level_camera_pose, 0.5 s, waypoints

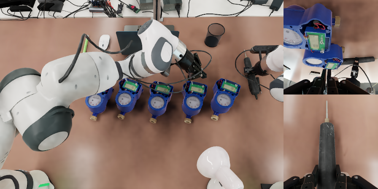R 515 937 547, 0 95 32, 100 0 -1, 35. L 223 773 450, 69 71 -14, 20 1 98, 4. Camera 957, -5 90 43, 100 5 0
R629734387500595532600500499035 L556693362569571486520501598004

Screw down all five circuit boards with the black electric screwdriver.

R631735389503595531600500491018
